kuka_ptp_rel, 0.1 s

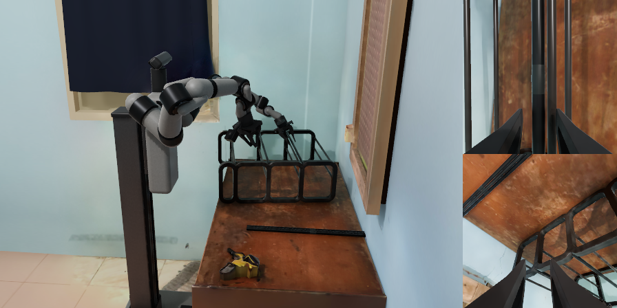R joints 33 138 92 -128 -33 -66 -15, 363 -74 345, 27 19 -94, -78 62 -10, 22. L joints 53 139 31 -72 58 -38 -38, 524 444 188, 49 -37 -79, -87 -12 -48, 30. Camera 456 -1689 893, -10 93 -34, 99 11 0

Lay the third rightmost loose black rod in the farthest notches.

R: GRIP(23.6)
L: PTP_REL {A1 -3.88, A2 -2.03, A3 -1.89, A4 -2.61, A5 -1.23, A6 0.47, A7 -0.77}
